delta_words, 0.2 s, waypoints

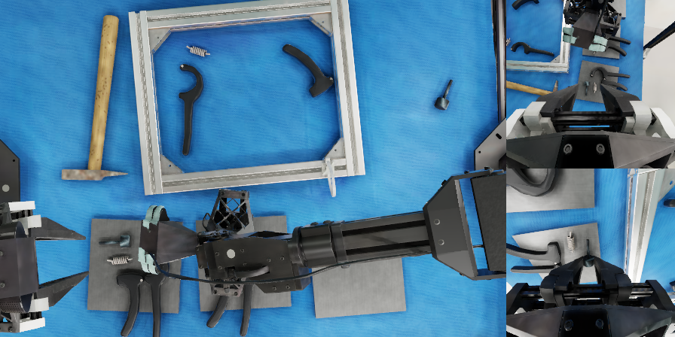R -26 802 -86, 2 100 1, 7 -1 100, 17. L -230 662 -101, 64 77 2, 14 -9 -99, 41. Camera 836, 1 100 3, 100 -1 0

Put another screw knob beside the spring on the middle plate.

R left 3 up 6 near 1 tipleft 1 close 17 L right 1 up 2 near 1 tipaway 0 close 1
